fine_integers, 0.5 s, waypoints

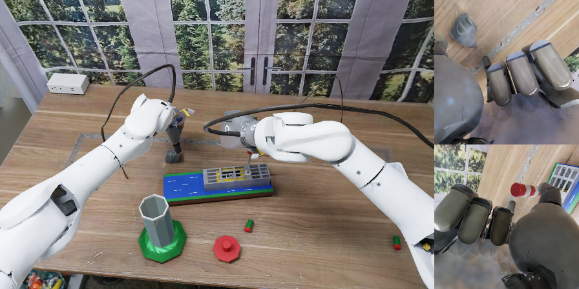R 597 -96 207, 57 -44 -69, -61 -79 -1, 48, tips -62 -134 233, -61 -193 233, -27 -144 133, -6 -146 124, 10 -148 125. L 701 123 66, -18 22 -96, 97 17 -14, 58, tips -70 131 225, -70 201 225, -29 150 123, -9 152 120, 9 156 115. Camera 20 -27 878, 65 1 -76, 2 -100 0
59726,-9618,20693,25360,-8702,10875,4769,-6234,-13373,23309,-6102,-19328,23342,-2734,-14449,13283,-595,-14647,12384,1037,-14795,12461,70056,12307,6632,-18569,-21729,-751,5763,-7033,13075,22495,-6995,20089,22516,-2911,15002,12280,-882,15223,11981,916,15569,11494

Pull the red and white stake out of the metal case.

60291,-10135,19716,25378,-8684,10822,0,-5357,-14956,22912,-5255,-17414,22881,-2735,-14449,13282,-597,-14650,12380,1037,-14796,12459,70075,12307,6651,-18560,-21750,-761,5939,-7022,13101,22495,-6953,20003,22516,-2911,15002,12280,-882,15223,11981,916,15569,11495
